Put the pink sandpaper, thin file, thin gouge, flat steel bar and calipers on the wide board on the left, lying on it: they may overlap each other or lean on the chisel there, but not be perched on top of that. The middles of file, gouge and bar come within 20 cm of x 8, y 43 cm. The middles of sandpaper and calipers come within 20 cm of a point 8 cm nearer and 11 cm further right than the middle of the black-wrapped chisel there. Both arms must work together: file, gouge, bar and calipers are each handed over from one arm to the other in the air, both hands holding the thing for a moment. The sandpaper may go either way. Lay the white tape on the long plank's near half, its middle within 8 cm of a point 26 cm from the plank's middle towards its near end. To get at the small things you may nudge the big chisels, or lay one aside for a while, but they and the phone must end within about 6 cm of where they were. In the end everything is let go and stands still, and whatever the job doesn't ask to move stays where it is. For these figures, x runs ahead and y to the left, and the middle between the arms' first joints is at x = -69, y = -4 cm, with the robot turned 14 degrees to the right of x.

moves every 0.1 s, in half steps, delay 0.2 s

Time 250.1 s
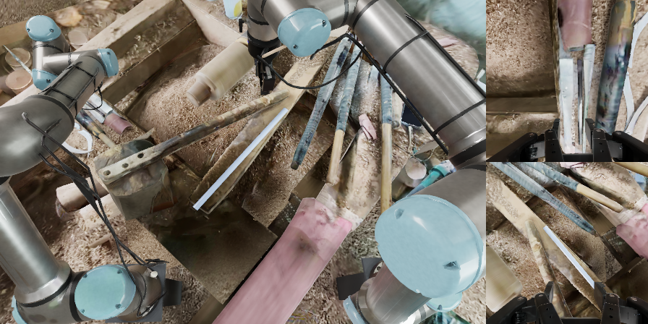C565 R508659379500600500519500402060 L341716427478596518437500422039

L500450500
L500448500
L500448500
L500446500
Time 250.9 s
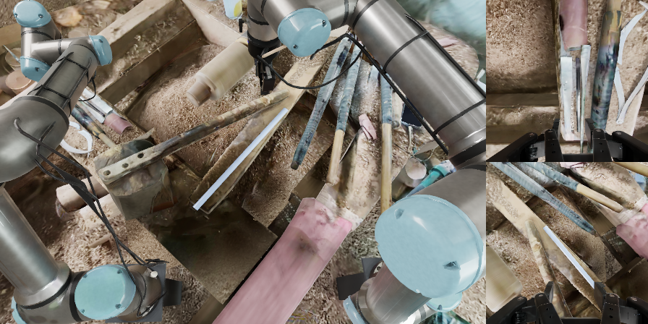C565 R508659379500600500519500402060 L341704427478596518437500422039

L500446500
L500454500
L500466500
L500478500
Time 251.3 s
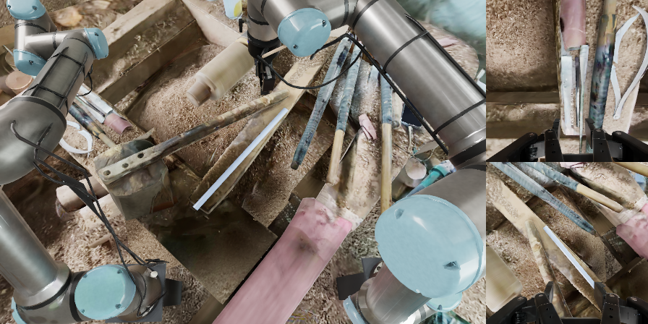C565 R508659379500600500519500402060 L341699427478596518437500422039

L500486502
L500490502
L500494500
hold
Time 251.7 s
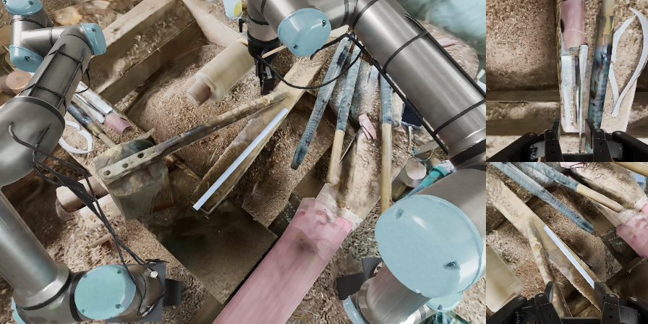C565 R508659379500600500519500402060 L341696427478596518437500422039

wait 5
R504502504500504500500
R511512517500512500500
R524524533500524500500
R541542556500540500500
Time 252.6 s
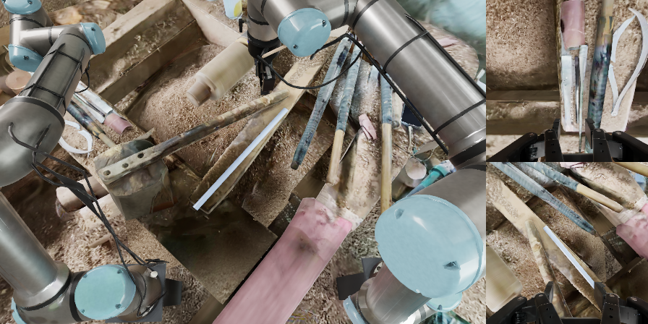C565 R508659379500600500519500402060 L341695427478596519437500422039

R560560577500556500500
R581578596500572500500
R603592611500586500500
R622606622500598500500
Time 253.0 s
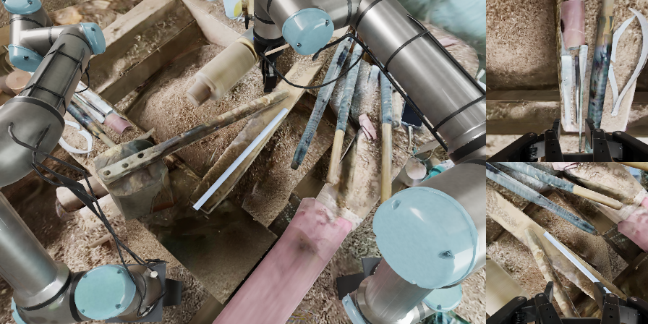C565 R512663385500600500505500400060 L341695427478596519437501422039

R642618629500610500500
R660628630500618500500
R674634627500624500500
R686640622500628500500
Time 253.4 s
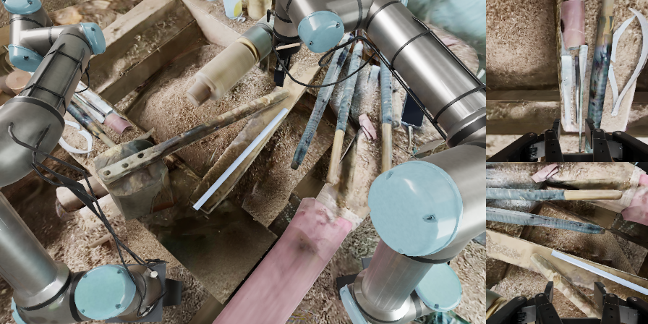C565 R523673397500600500472500404060 L341695427478596519437501422039

R648608590500598500500
R652608582500600500500
R659610572500600500500
R673618569500608500500
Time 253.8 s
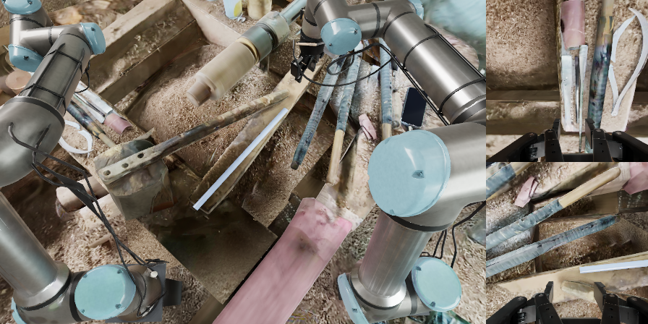C565 R543688412500600500429500430060 L341695427478596519437501422039

R683622563498612500500
R683620555498612500500
R674612545500604500500
R658602534500594500500
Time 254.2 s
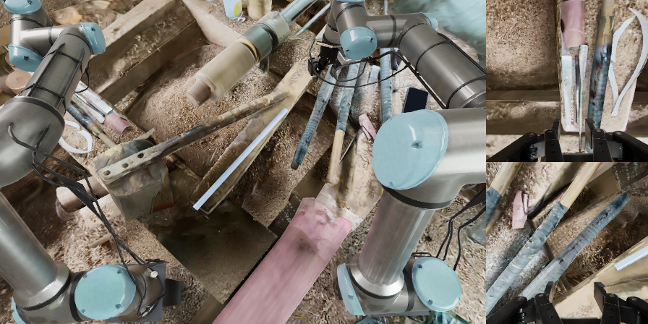C565 R565703422500600500404500471060 L341695427478596519437501422039

R637588523500582500500
R611572516500566500500
R582552510500548500500
R552536505500530500500
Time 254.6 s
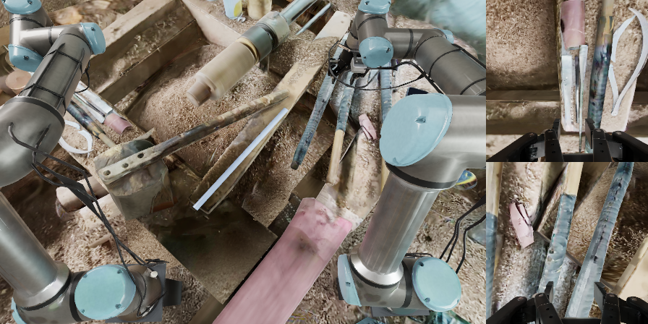C565 R582714426500600500400500507060 L341695427478596519437501422039

R530522504500518500500
R516514501500510500500
R508508500
R504506500
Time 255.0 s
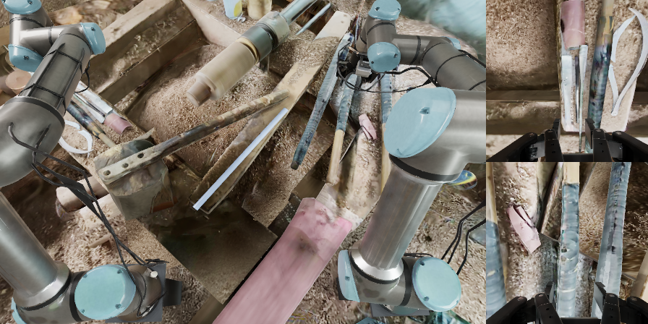C565 R592720427500600500403500526060 L341695427478596519437501422039

R502504500
R502504500
hold
hold
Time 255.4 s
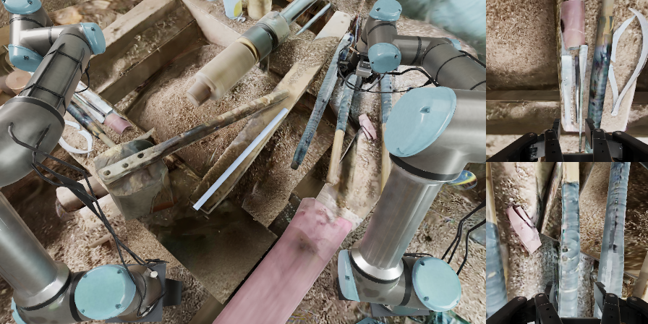C565 R592720427500600500404500527060 L341695427478596519437501422039

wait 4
R502522500
R506566500506498498500
R508588498506498498500
R508578498506498498500
R506556498
